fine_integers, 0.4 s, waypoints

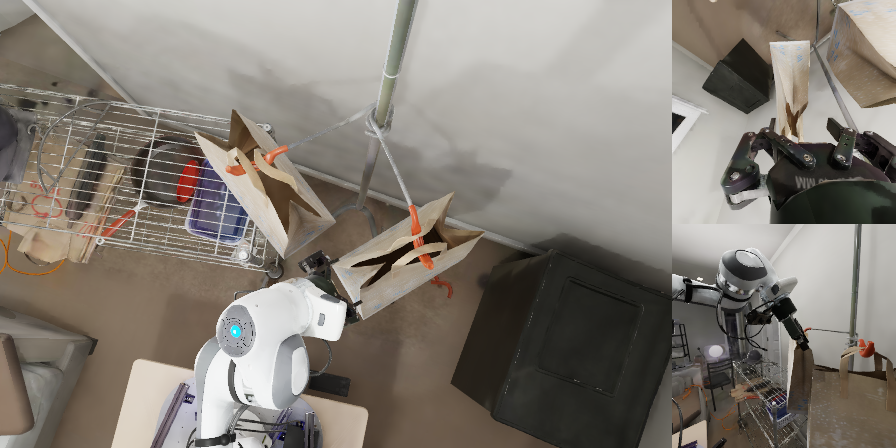R 454 -197 430, 32 -41 -85, 76 65 -3, 87. Camera 417 -183 1469, 14 3 -99, 21 -98 0
45422,-19653,43003,10902,23983,-3435,8720

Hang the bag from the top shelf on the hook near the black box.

done
